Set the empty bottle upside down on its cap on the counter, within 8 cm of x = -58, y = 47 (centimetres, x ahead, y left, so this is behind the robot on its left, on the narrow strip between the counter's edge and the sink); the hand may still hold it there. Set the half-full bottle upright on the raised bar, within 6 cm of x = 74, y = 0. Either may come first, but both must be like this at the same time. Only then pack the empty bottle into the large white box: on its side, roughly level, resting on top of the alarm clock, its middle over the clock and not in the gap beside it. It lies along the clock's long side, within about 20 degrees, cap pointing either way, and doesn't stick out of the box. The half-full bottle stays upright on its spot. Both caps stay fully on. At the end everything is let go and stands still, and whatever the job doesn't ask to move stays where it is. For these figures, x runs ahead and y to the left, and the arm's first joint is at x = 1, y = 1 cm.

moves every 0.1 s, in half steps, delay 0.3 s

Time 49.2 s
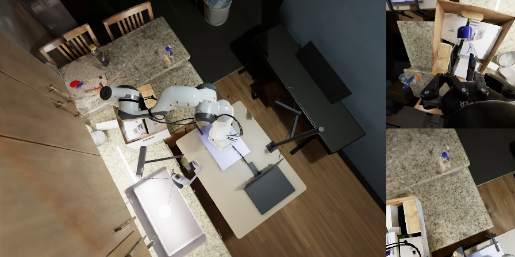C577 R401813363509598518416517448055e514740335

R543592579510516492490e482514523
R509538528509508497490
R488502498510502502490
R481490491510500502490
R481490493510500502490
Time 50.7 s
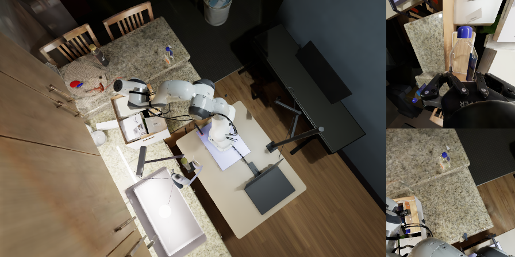C577 R414840388523595521411529464055e510743342

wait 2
R498508498
R498514498
R498516498498498500490
R498520498
R496520497
R498520498
R498522498
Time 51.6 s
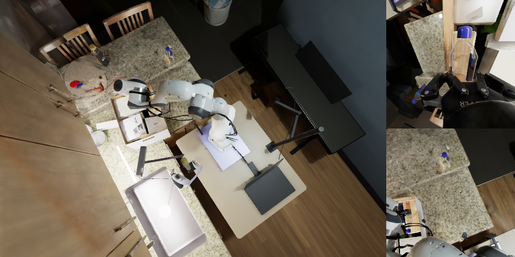C577 R414842388524595521411530465055e509743343

R500522498498496500490
R500522498
R502522498
R500522498
R502520498
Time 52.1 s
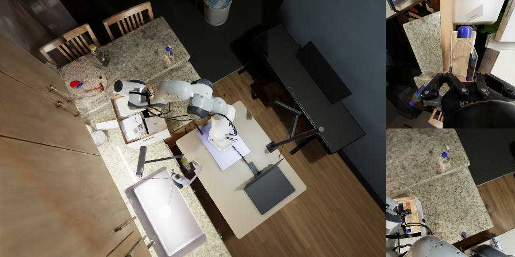C577 R414845388524595520412530464055e508744343

R502522498
R504522499
R506522499
R506524499
R507524497
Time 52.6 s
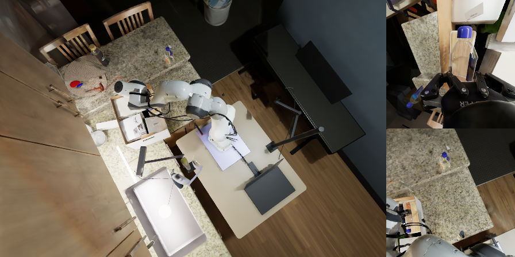C577 R413848388524595520412530463055e507745344

R509522497
R509522497
R508522499
R508522499
R508524499
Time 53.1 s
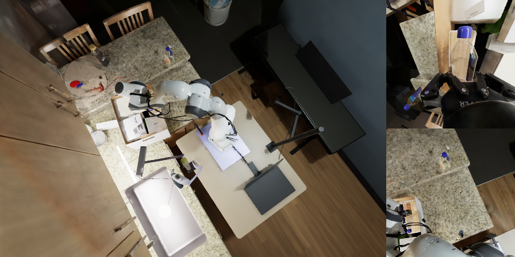C577 R413851388524595520412530463055e506746344

R509524497
R509522497
R507522497
R507524497
R509522497
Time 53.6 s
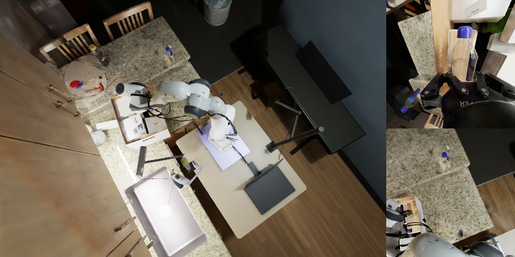C577 R413854388524595520413530462055e505746345

R509524497
R509524497
R509522497
R508522499
R508522499
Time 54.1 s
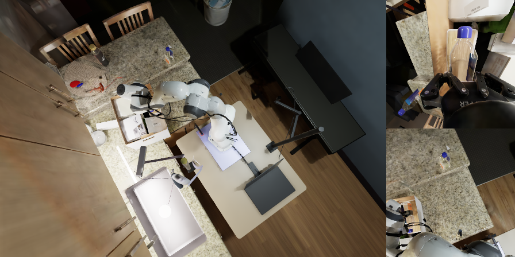C577 R413858388524595520413530462055e504747345

R509522497
R509522497
R509524497
R507522497
R507522497
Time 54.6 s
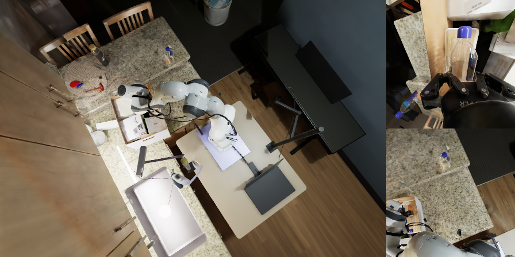C577 R413861388524595520413530462055e503748346

R509524497
R509522497
R509528497
R509534495
R500500500
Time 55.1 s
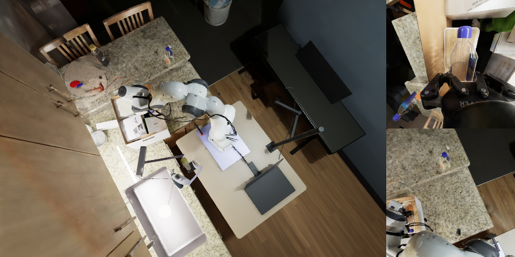C577 R413864388524595520413530462055e502749346

hold
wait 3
R502502498500500500522
R502502498500500500522
R502502498500500500522
R502502498500500500515
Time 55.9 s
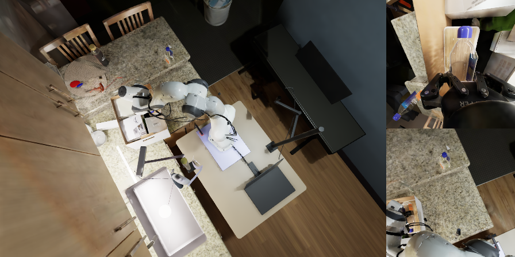C577 R413864389524595520412530462055e502749346

R502502498500500500506
hold
hold
hold
hold
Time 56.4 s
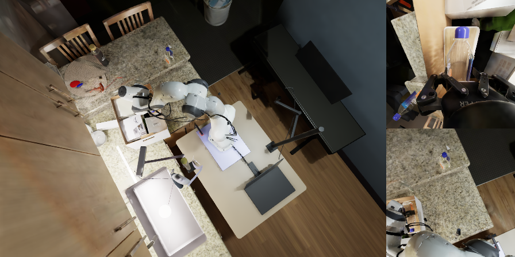C577 R413864389524595520412530462077e502749346

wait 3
R494482499
R490464496
R479428492
R473396489
R476370488
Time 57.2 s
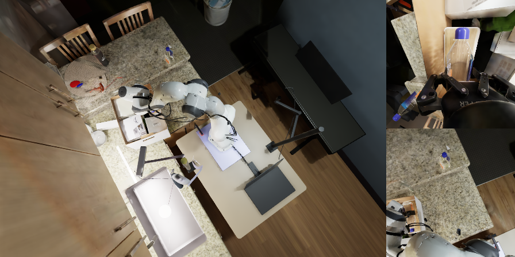C577 R413864388524595520412530462077e502748345

R480358484
R488356486494500497511
R494356487492498497511
R498398487493498495509
R500440488493496495500
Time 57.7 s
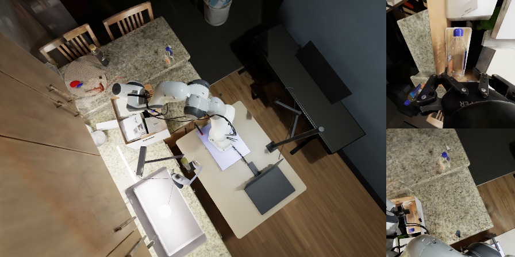C577 R408844388523595523412530464079e504746343

R502476488493496495500
R502494488493496495500
R502496490493498495500
R502496490493498495500
R499494492492498497500
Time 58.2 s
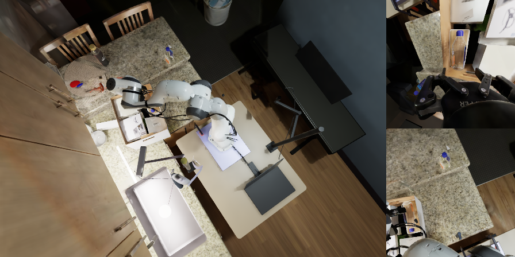C577 R408831388522595523411530464088e507745342

R496496497
R496498501
R497500504
hold
hold
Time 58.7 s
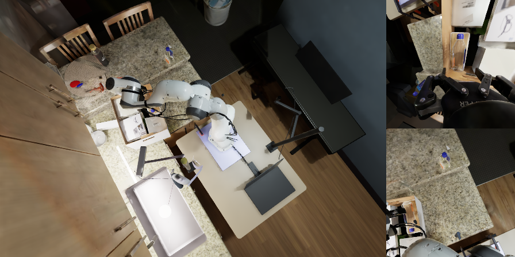C577 R408831386524595520413530462088e506745342

hold
hold
hold
hold
hold
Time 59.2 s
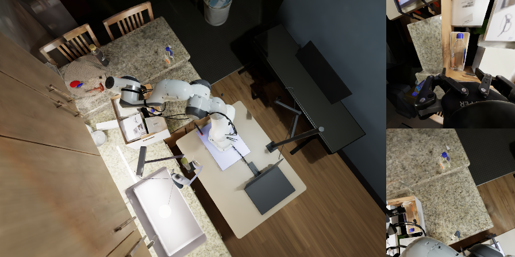C577 R408831386524595520413530462088e506745343

hold
hold
hold
hold
hold
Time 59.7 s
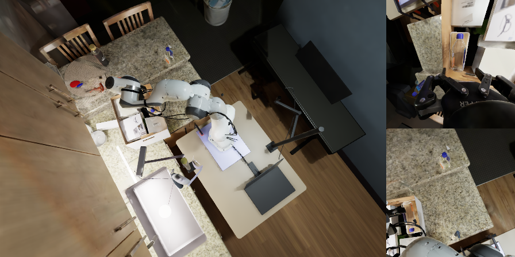C577 R408831386524595520413530462088e506745343

hold
hold
hold
hold
hold
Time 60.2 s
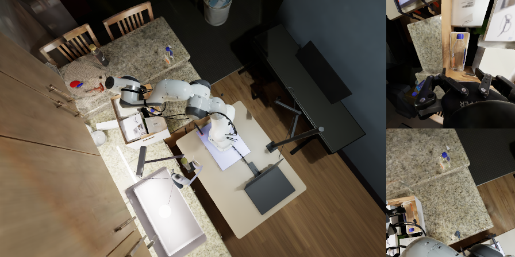C577 R408831386524595520413530462088e506745343

done
